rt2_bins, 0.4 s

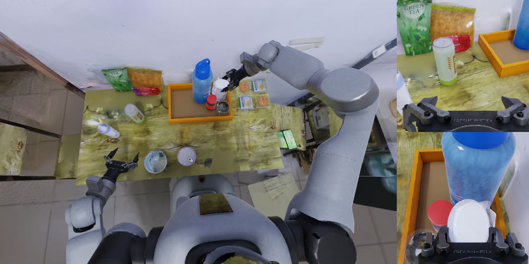R 619 -133 156, 4 57 -82, 100 -8 0, 56. L 300 349 191, 78 -21 -59, -27 -96 -2, 102. Camera 160 34 957, 25 -3 -97, -8 -100 1

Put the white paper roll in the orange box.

0 128 128 117 128 128 128 127 128 128 128 128 128 128 0
